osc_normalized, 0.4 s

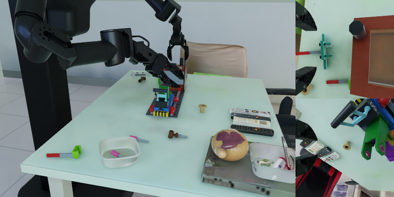R 461 -19 192, 62 45 -63, 32 59 74, 30. L 354 564 140, 2 21 -98, -99 -10 -5, 77. Camera 648 -1114 556, -26 89 -37, 96 28 0

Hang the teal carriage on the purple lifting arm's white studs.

[0.000, 0.000, 0.000, 0.000, 0.000, 0.000, 0.41, -0.006, 0.043, -0.097, -0.013, 0.034, 0.083, -0.48]
